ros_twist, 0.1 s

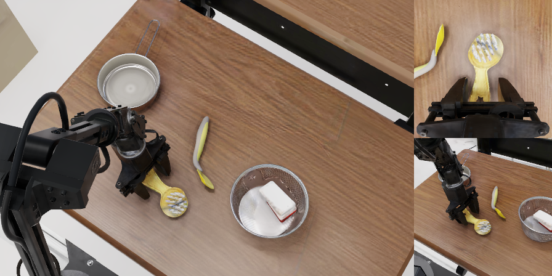R 221 36 19, -2 -25 -97, -99 11 -1, 38. Camera 9 -200 866, 34 22 -91, 54 -84 0

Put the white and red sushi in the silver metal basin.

twist: {linear: {x: -0.006, y: -0.002, z: 0.155}, angular: {x: 0.03, y: -0.02, z: -0.02}}
gripper: {position: 0.039}
